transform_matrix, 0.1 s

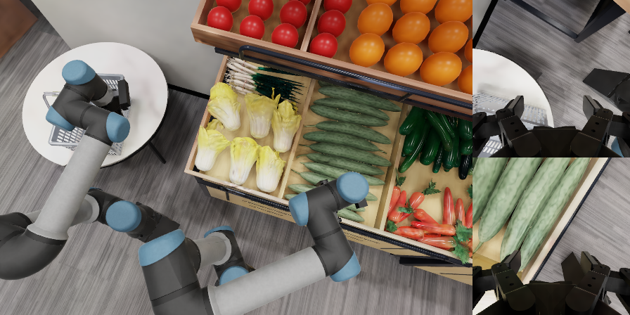R 372 -389 388, 2 -4 -100, -75 -66 1, 75. L 317 402 401, 6 -7 -100, -75 -66 0, 74. Camera 94 -199 1331, 29 16 -94, 48 -88 0
right matrix: 0.660 -0.751 0.022 0.372 -0.750 -0.660 -0.036 -0.389 0.041 0.007 -0.999 0.388; gripper: 0.075
left matrix: 0.656 -0.752 0.064 0.317 -0.748 -0.660 -0.074 0.402 0.098 0.001 -0.995 0.401; gripper: 0.074

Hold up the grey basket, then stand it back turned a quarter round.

right matrix: 0.649 -0.761 0.019 0.378 -0.760 -0.649 -0.037 -0.403 0.041 0.010 -0.999 0.391
left matrix: 0.648 -0.759 0.065 0.316 -0.754 -0.651 -0.085 0.418 0.107 0.006 -0.994 0.405; gripper: 0.075
